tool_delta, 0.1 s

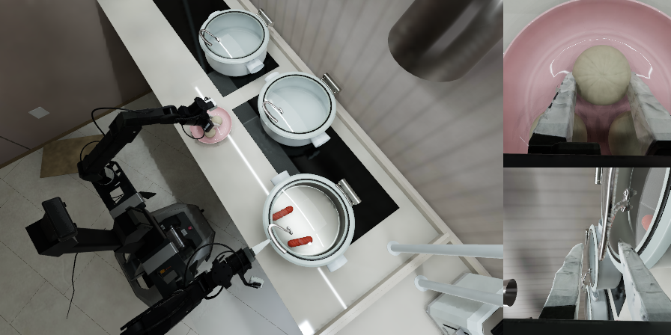R 50 822 2, 85 10 52, -7 99 -8, 35. L -168 983 543, 52 78 36, 56 1 -83, 42. Camera 1009, 0 95 31, 100 0 0

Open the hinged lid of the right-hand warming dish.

R505509522499501503499 L513507481498503502493
